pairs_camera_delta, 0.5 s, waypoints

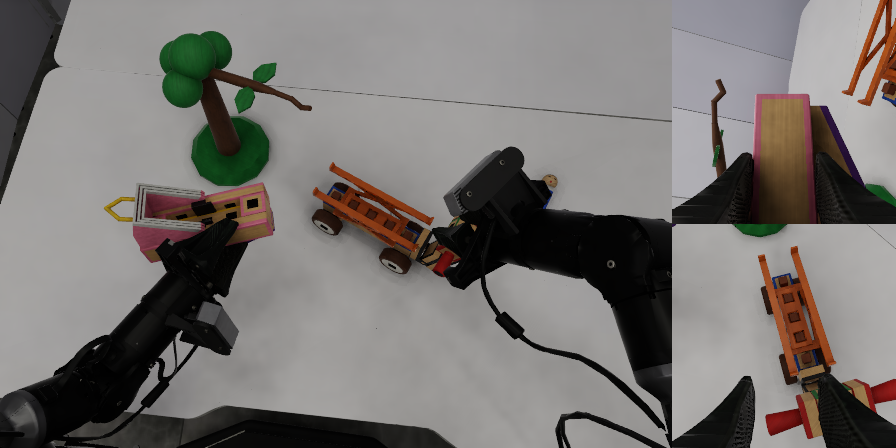R 133 0 616, -45 -10 89, 71 -64 29, 31. L -128 18 669, 57 -71 40, 16 58 80, 31. Camera 870, 0 -35 -94

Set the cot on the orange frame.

R: position x=-120 y=+13 z=+63 rotation rx=-3.0 ry=-13.6 rz=-23.5 | L: position x=+66 y=+52 z=+37 rotation rx=+8.9 ry=-4.3 rz=+27.7 grip=-11
